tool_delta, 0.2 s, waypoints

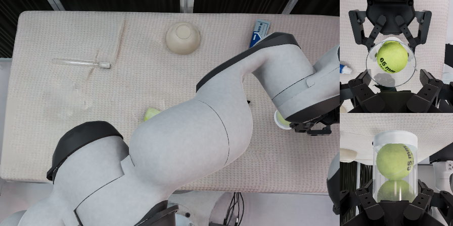R 347 937 226, -94 34 4, -4 0 -100, 71. L 326 876 220, 2 100 -2, -5 -2 -100, 85. Camera 1090, 0 97 23, 100 0 0

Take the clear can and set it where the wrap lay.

R500500501500500500460 L518492505502498499501
